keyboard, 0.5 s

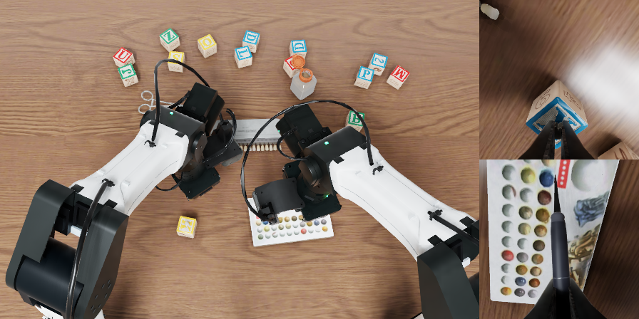R 129 849 243, -7 100 1, -34 -4 94, 8. L -63 864 287, 7 100 4, 56 -1 -83, 6. Camera 910, 2 93 35, 100 -2 0

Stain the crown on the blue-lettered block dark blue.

R> x8 L> d10 r51 w2 i5 e1 l5 x6
